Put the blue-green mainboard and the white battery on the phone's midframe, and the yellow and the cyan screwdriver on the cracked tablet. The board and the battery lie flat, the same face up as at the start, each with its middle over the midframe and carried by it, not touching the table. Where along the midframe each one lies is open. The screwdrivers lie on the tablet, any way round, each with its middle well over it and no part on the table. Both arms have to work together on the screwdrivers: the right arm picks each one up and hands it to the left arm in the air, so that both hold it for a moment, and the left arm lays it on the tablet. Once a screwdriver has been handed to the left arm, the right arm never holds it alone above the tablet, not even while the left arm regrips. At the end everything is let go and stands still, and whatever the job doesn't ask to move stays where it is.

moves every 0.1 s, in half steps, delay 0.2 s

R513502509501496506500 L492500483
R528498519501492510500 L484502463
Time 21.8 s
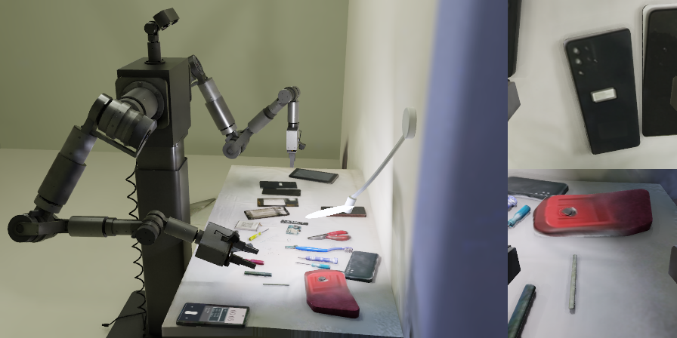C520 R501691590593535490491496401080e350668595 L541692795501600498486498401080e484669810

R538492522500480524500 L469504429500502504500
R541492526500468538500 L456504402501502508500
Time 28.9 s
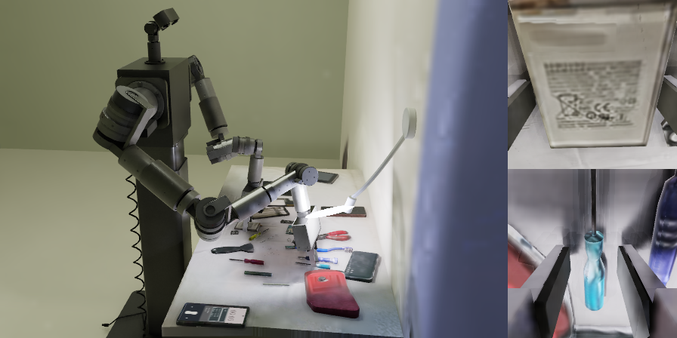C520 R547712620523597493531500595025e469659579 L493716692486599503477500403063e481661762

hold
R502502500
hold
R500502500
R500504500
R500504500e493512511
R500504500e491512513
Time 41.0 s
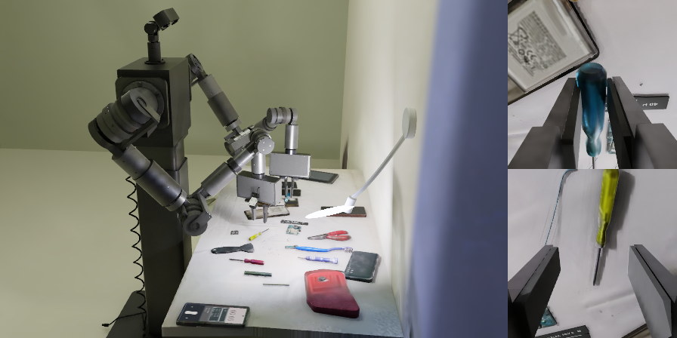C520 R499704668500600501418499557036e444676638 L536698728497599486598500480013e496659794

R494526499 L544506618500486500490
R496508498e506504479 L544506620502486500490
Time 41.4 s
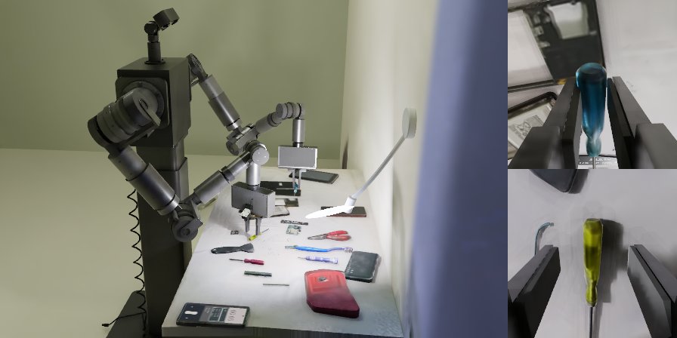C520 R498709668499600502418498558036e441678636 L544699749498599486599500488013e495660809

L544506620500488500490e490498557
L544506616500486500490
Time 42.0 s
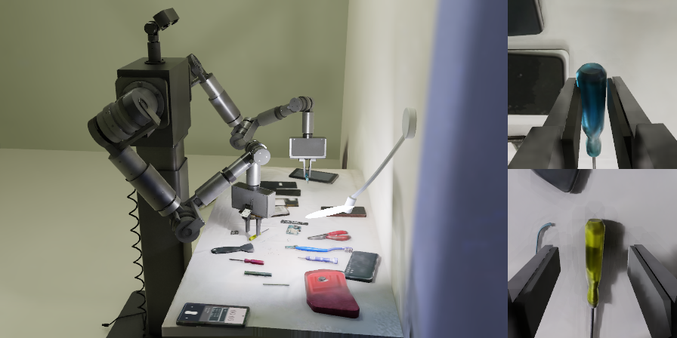C520 R498709668499600502418498558036e443678633 L558701786500599486600500501013e492657828

L544504620500488500490e502478538
L544506620502488500490e505474532
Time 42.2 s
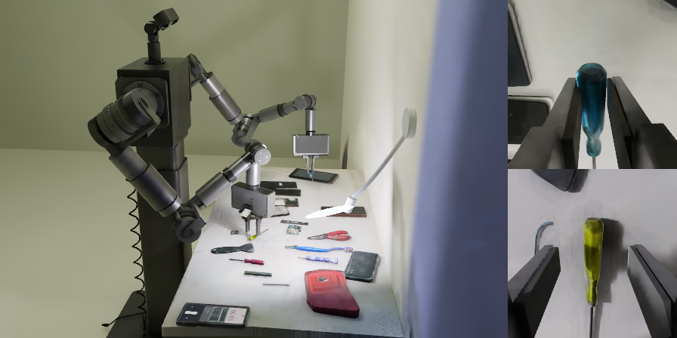C520 R498709667500600501418499558036e443678633 L562702798501599486600500506013e492655834

L541510606500490500490
L536512601
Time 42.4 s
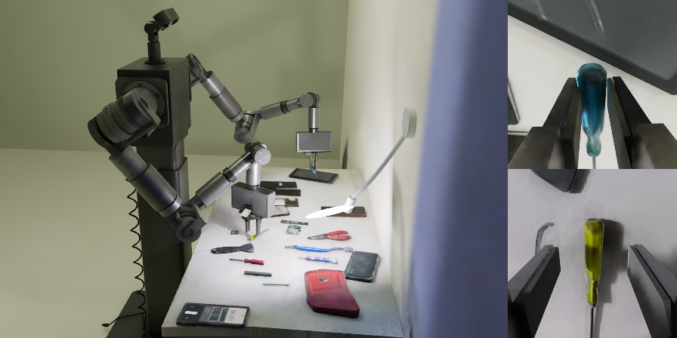C520 R498709667499600501418499558036e443678633 L567703811502599486600500510013e493652838

L523516568
L512522535
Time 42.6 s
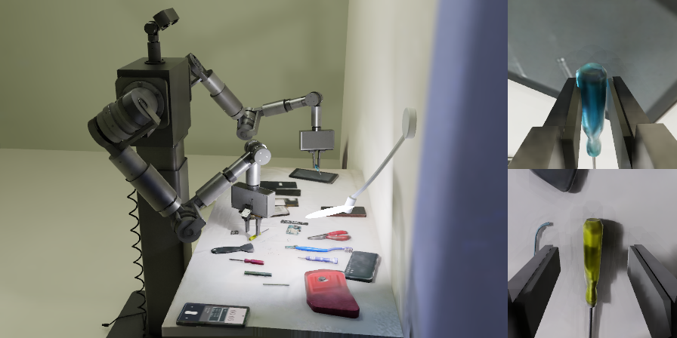C520 R498709667499600501418499558036e443678632 L571704821502599486599500511013e493649841

L505514514
L500502504
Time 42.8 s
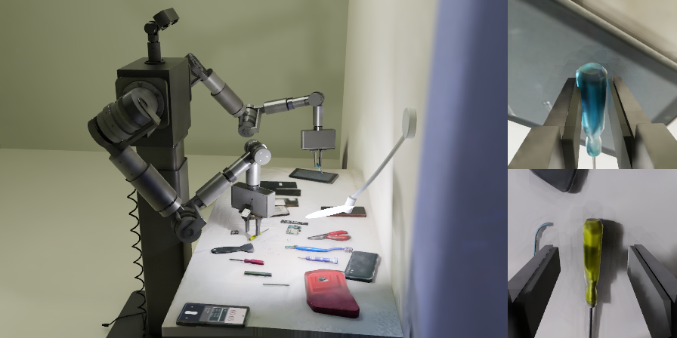C520 R498709667499600501418499558036e443678632 L573706826502599486599499512013e494647843

hold
hold
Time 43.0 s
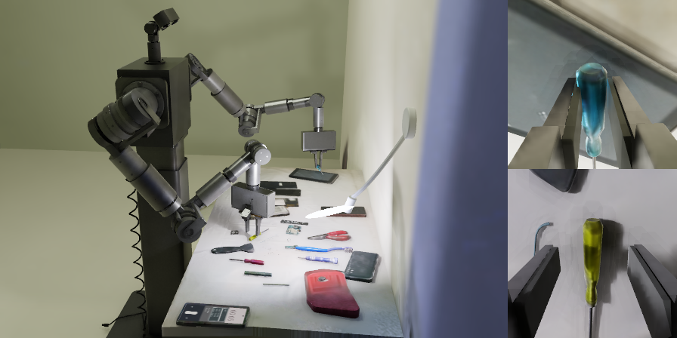C520 R498709667499600501418499558036e443678632 L573707827502599486599500512013e494647843

hold
R502506504 L502506500
R505510506 L504512500
R502520504500502500494 L504518500
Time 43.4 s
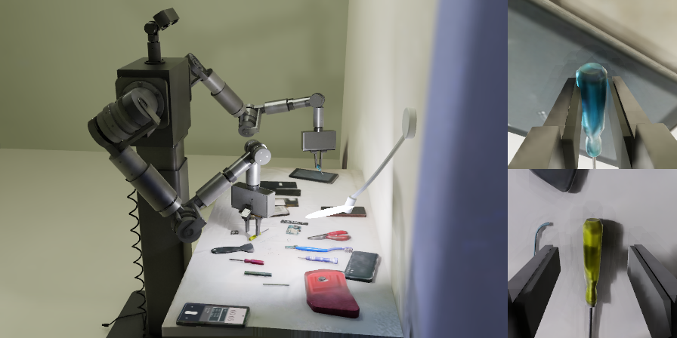C520 R498709667499600501418499558036e443678632 L573707827502599486599499512013e494647843

R502528504500504500494 L504522500
R500524502 L502520500
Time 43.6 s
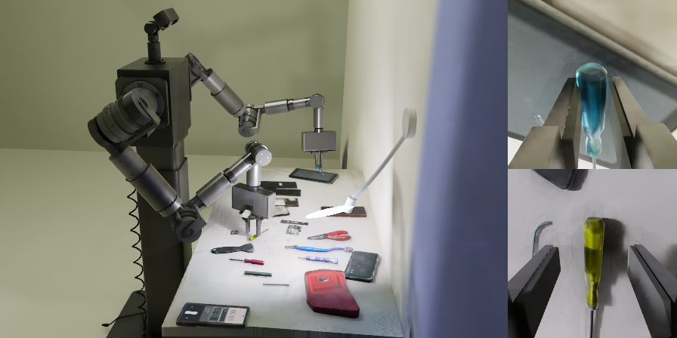C520 R499711668500600501419499558032e443678632 L574709827503599486599499513013e494647842

R498518500 L500516500
R498510500498500500469 L498508500500500500515
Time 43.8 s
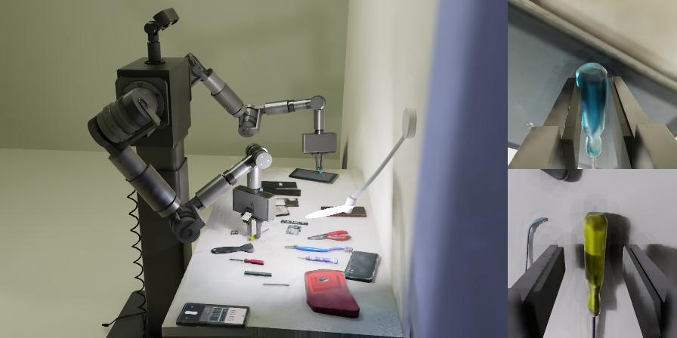C520 R499714668500600501419499559030e442679632 L574711827503599486599499513013e494648842

R498502500498500500469 L498502500500500500515
R500500500500498500489 L500502500500500500506
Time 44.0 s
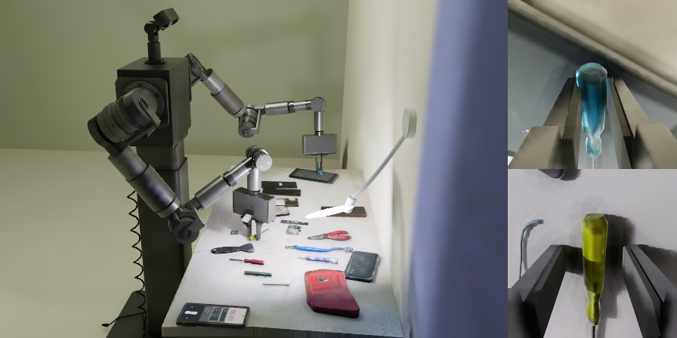C520 R499715668500600501419499559011e441679632 L574712827502599486599499513021e494648842

R500500500500500500490
R500500500500500500490
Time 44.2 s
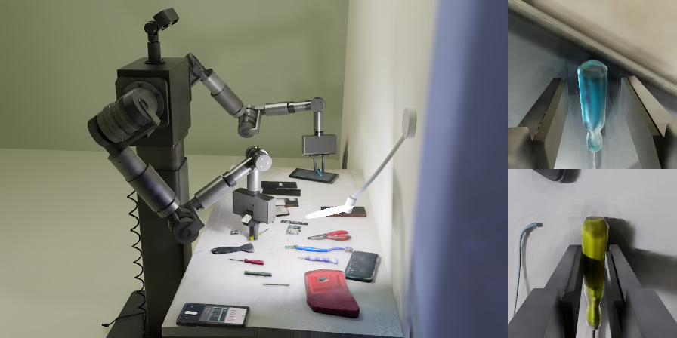C520 R499715668500600500419499559010e441679632 L574712827503599486599499513027e494648842

hold
R500482500 L500482500
R500462500 L500464500
R524436518504490498490 L493440475
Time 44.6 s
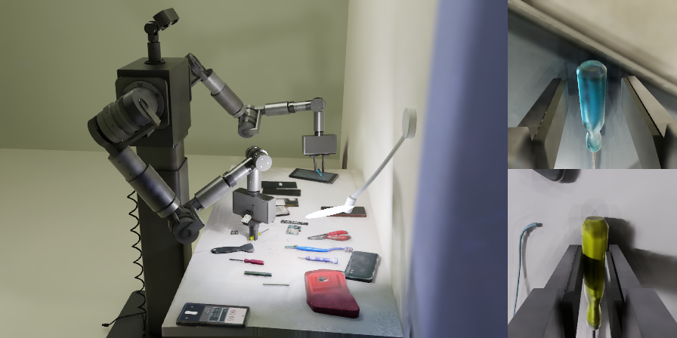C520 R498714668499600500419499559010e442679632 L574711827502599486599500512027e494648842

R542416536508478495490 L483422449500502500500
R573430561513466491490 L474438418498506498500
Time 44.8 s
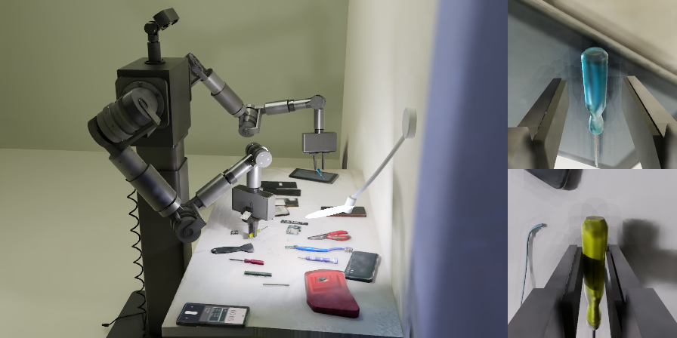C520 R500708669499600501417499556010e446676634 L573705825502599487599500513027e494647842

R593456579517456490490 L465458391498508498500
R591474579515460492490 L458476382498512500500
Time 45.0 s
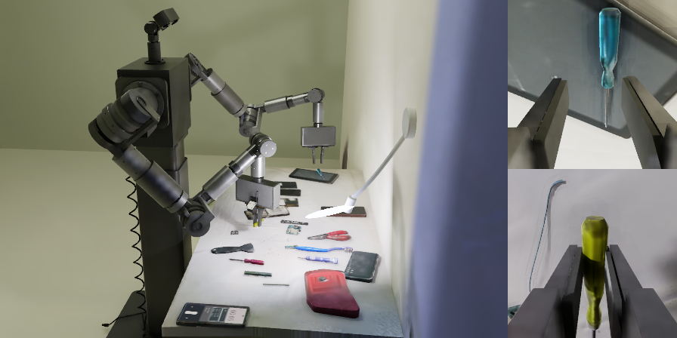C520 R507701675501600506411499545010e453672636 L570697817502599486599499512027e495648840

R588486575512466495490e571444505 L457484378496512498500e499538432
R562492554506482497490e558454500 L457488378496512498500e498538424
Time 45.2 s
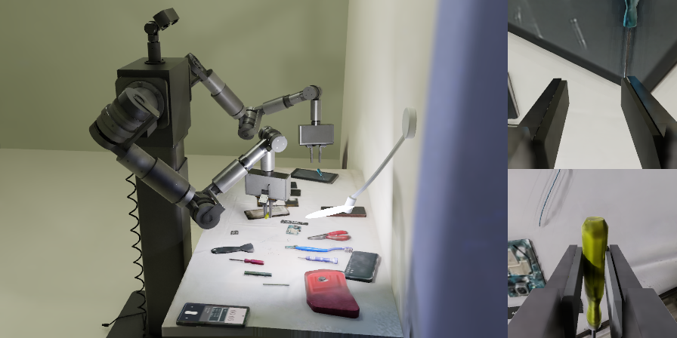C520 R517698684503599512405499530010e460666637 L565694805501599485600500508027e495651834

R543492528 L455492372494514501500
R522494516 L455490374496514500500
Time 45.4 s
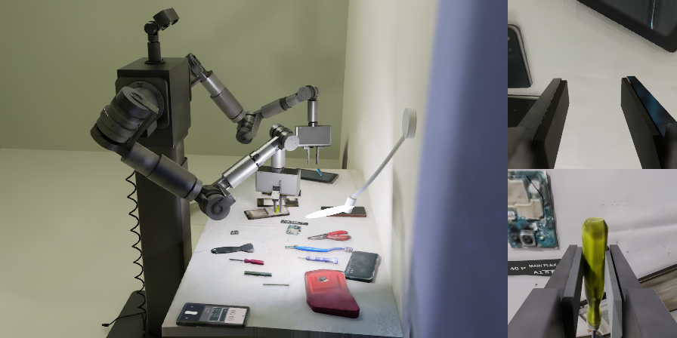C520 R524697690503599516402500522010e465662638 L561693792501599484600499504027e495655828

R505498506 L455490376496512500500
Re513496485 L455490376496512500505
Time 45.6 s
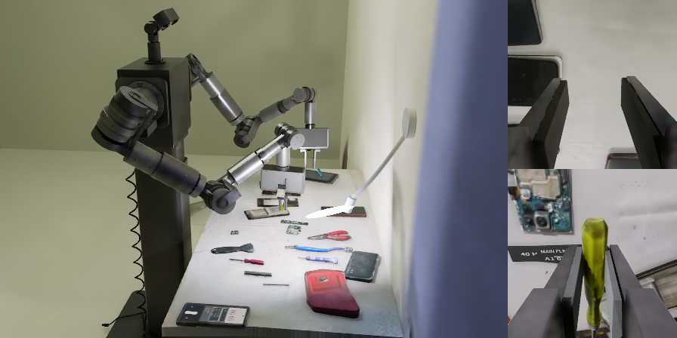C520 R526697692503599516402499522010e468660639 L556692779500599483600500499027e495657820

Re514496480 L455490376496514500505
R503500494 L455488376496514500500e495512410
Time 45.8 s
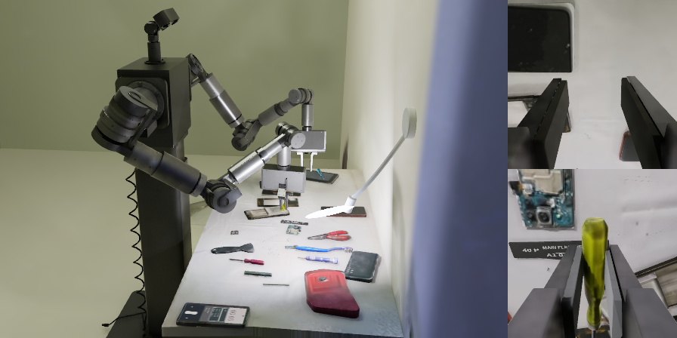C520 R525697694502599516402499522010e469659638 L551691767499598482600500495031e495659813

L455488376496512500500e493508408
L453488372494512501500
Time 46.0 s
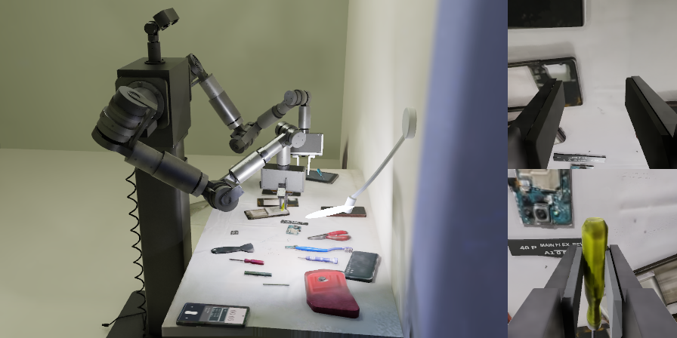C520 R526697693503599515403500522010e469659637 L547690754498598481600500490032e494660804

L453488376496514500500
Re514494480 L455490376496512500500
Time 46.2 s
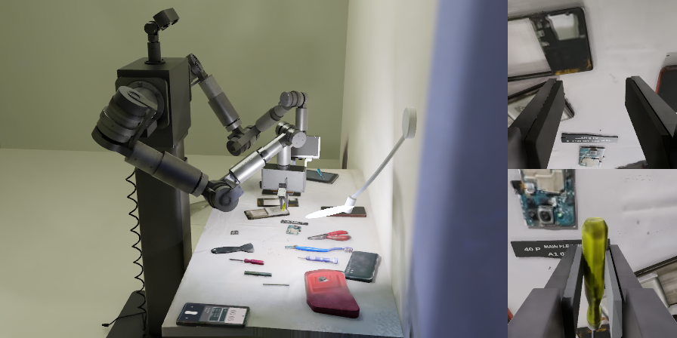C520 R526697693503599515402500522010e469659637 L542689741498598480599500486032e494660795

Re514494480 L455490376496510500500
R503500494 L458492382498508500500e506478443
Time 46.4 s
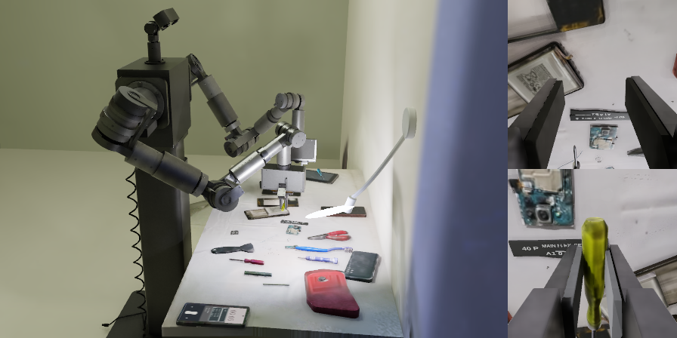C520 R525697694503599516402499522010e470659636 L538688728496598479598500482032e493660787

L463496389e511472453
L478500426
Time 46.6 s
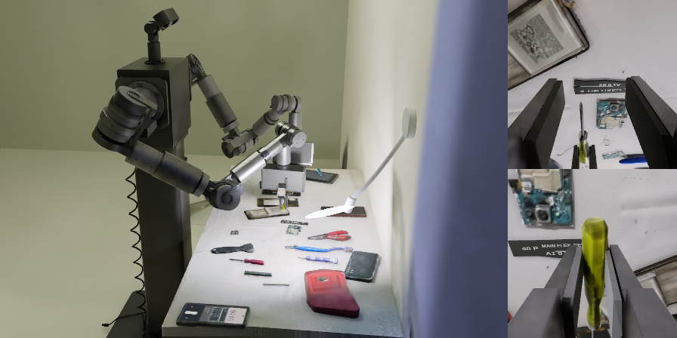C520 R526697693503599515402500522010e471659635 L533687715495597478598500480032e493658781

L487502451
L493500475
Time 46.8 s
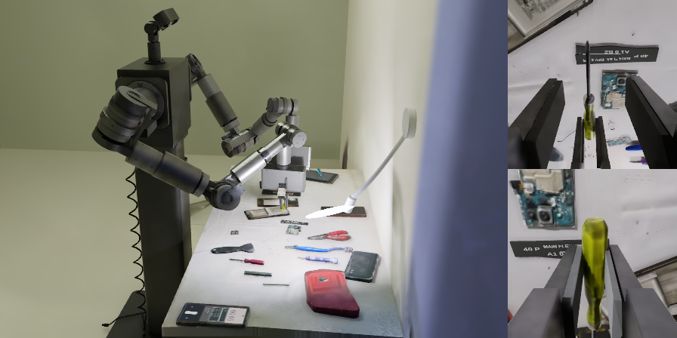C520 R526697693503599516402500522010e471659635 L530687706495597478598500478032e494656777

Re509496489 L497500494e509494507
Re507496491 Le509494509
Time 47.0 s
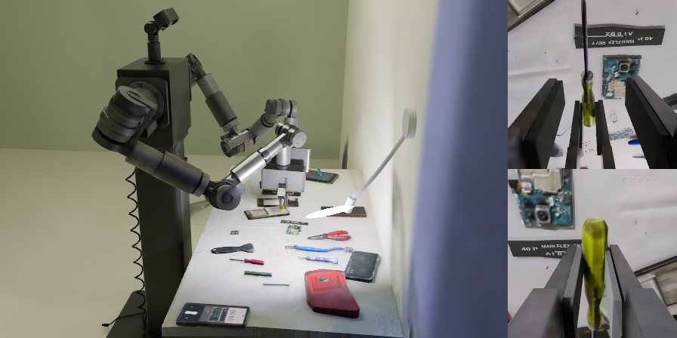C520 R526697693503599516402500522010e471658634 L529688704495597478598500479032e494655775

R504500498 L502500504
hold
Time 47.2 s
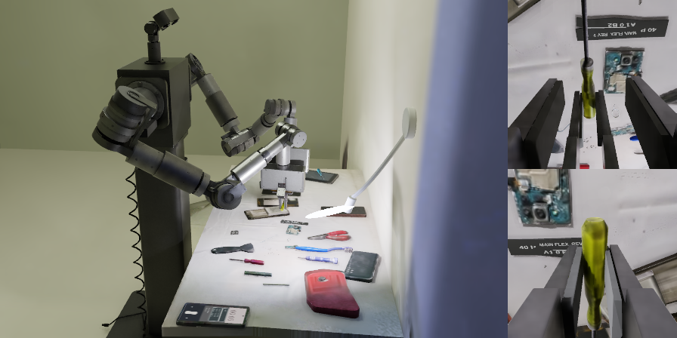C520 R526697693503599516402500522010e472658634 L529687703495597478598500478032e494654775

hold
hold
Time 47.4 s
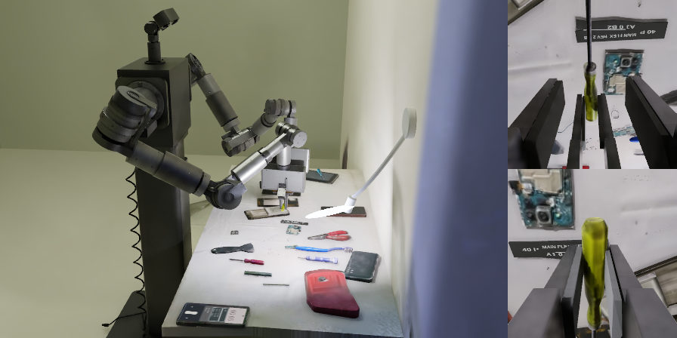C520 R526697693503599515402499522010e472658634 L529687703495597478598500479032e495654775

hold
hold
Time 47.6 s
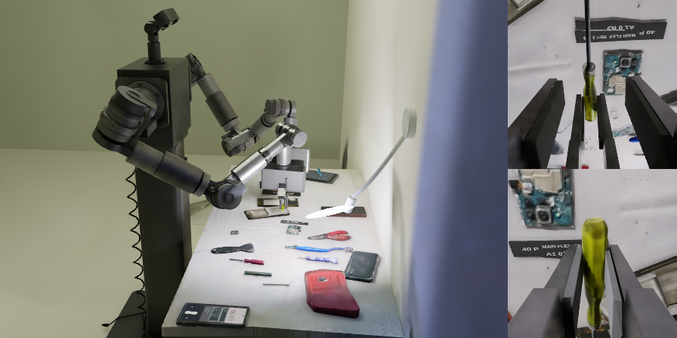C520 R526697693503599516402500522010e472658634 L529687703495597478598500479032e495654775

hold
L500508498
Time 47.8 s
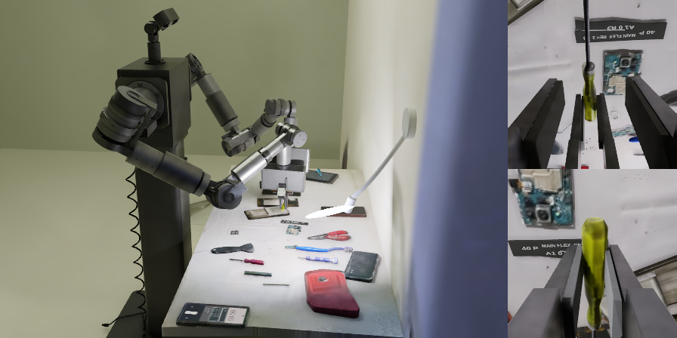C520 R526697693503599516402500522010e472658634 L529687703495597478598500479032e495654775

L498518496
L495530492
L493540489e502506516
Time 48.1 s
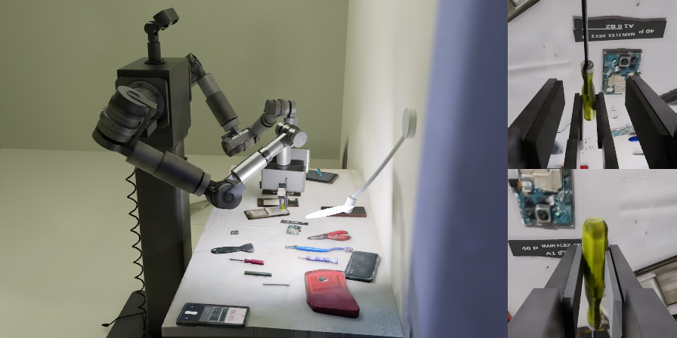C520 R526697693503599516402500522010e472658634 L529689702496597478598500479032e494655775

L493534493e506502519
L498524500
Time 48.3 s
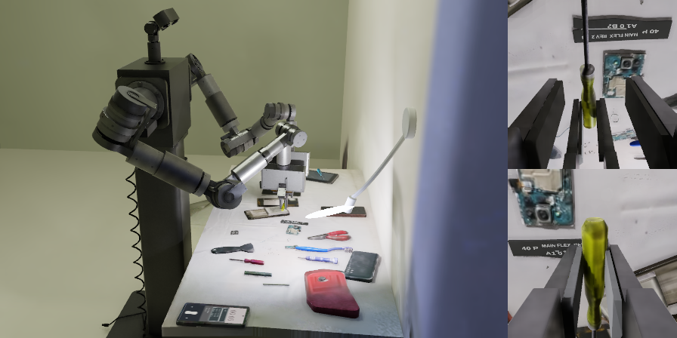C520 R526697693503599516402500522010e472658634 L528693700495597477598500479032e494656776

L498512500500500500468
L498504500500502500468
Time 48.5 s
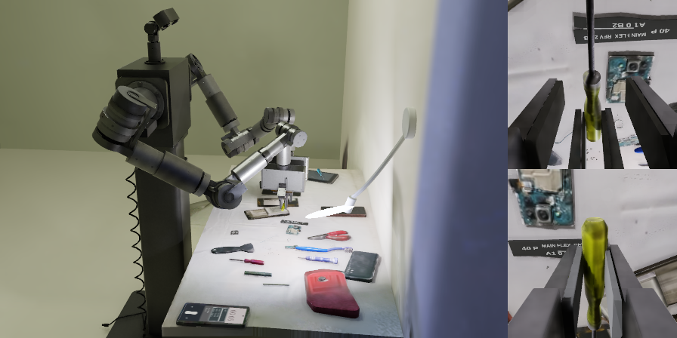C520 R526697693503599516402500522010e472658634 L528695700496597478598499478032e494656778

L500500500500500500488
L500500500500500500493
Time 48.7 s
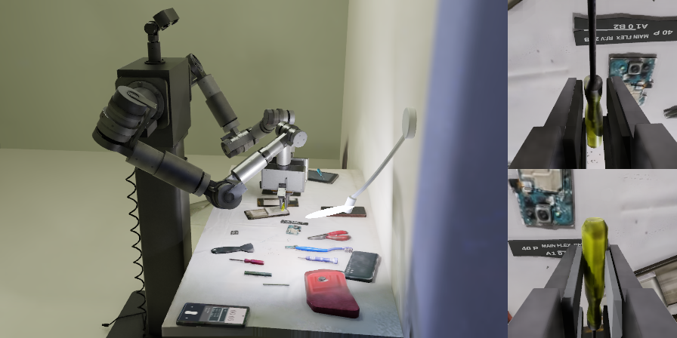C520 R526697693503599516402500522010e472658634 L528696700495597478598500478009e494656778

L500500500500500500493
L500500500500500500493
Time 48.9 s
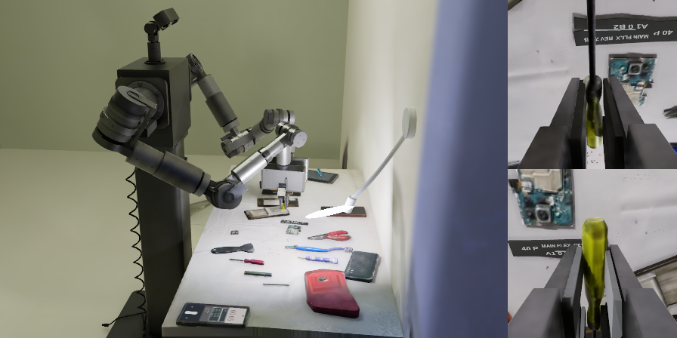C520 R526697693503599516402500522010e472658634 L528696700495597478598500478009e494656778

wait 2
R500500500500498500526
R500500498500498500526
R497490490500500500513
R496480480
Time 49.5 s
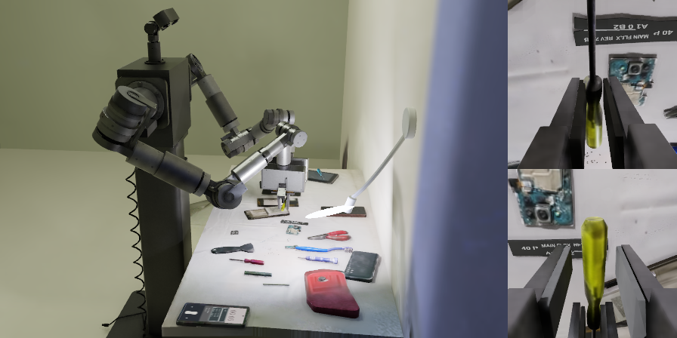C520 R526697693503599516402499522036e472658633 L528696700495597478598500478009e494656778

R519500472502500500514 L504500520
R543524467502502500514 L508500537
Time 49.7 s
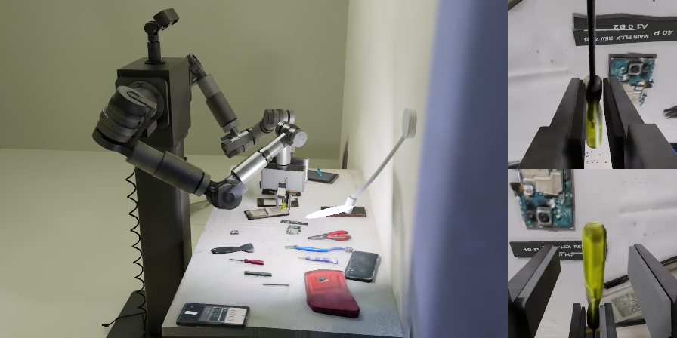C520 R526695690503599516402499521041e473658632 L528696701496597478598499478009e494656779

R546550477502506500522 L517502573
R543566492506508499519 L526504602e506514582
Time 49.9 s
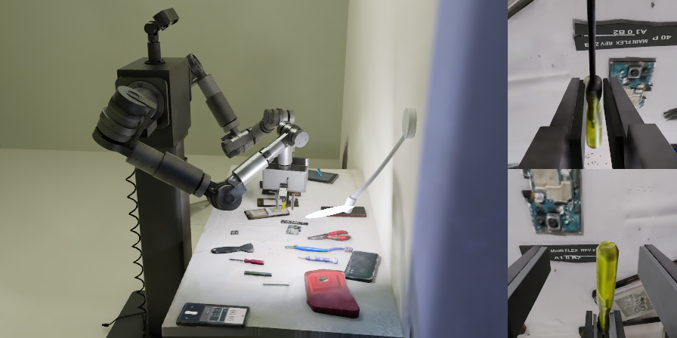C520 R530697688503599517402499522050e473658630 L529696704496597478597499478009e494657781

R522552496504504500508 L532508621498494500493
R504538496 L535508629498492500493
